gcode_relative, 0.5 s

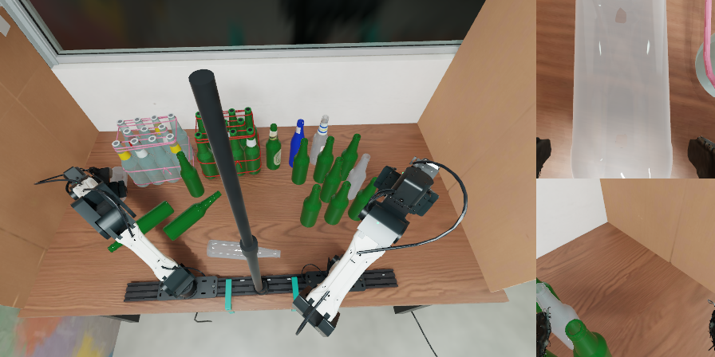R 168 -410 405, 67 -64 -38, -69 -72 0, 91. L 386 598 59, 52 9 -85, 18 -98 1, 90. Camera -200 -23 1008, 55 -1 -84, -4 -100 -1

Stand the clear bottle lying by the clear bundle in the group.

T1 G91 G1 X0.0 Y0.0 Z0.0 A0.0 B0.0 C0.0 S90.8
T2 G91 G1 X16.0 Y8.0 Z-9.9 A1.3 B-1.1 C-0.1 S90.9
